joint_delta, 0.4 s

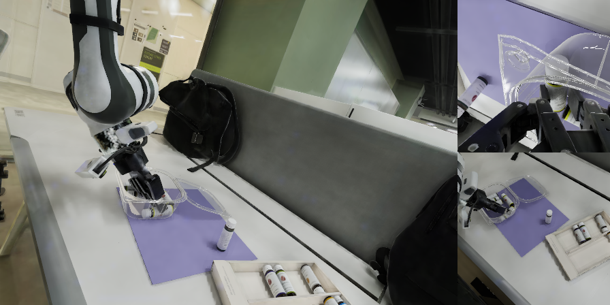R joints 55 38 -28 -136 -96 155 126, 461 95 26, 51 -47 -72, 14 87 -46, 27. Camera 127 -320 345, 76 61 -24, 65 -68 34

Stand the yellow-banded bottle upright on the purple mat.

R497499502500499500500497
